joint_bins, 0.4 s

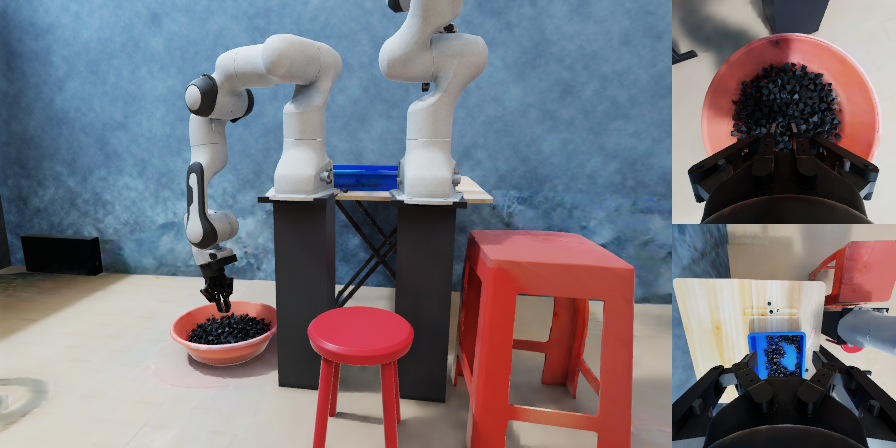R joints 1 -40 0 -154 0 111 45, 324 -155 844, -3 0 -100, -100 -1 3, 85. L joints 65 90 0 -98 -10 169 141, 140 480 141, -10 -30 -95, -94 35 -1, 20. Camera -1143 -119 712, 96 17 -21, 17 -99 0

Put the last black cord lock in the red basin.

128 128 128 128 128 128 128 255 127 135 129 137 128 126 127 1
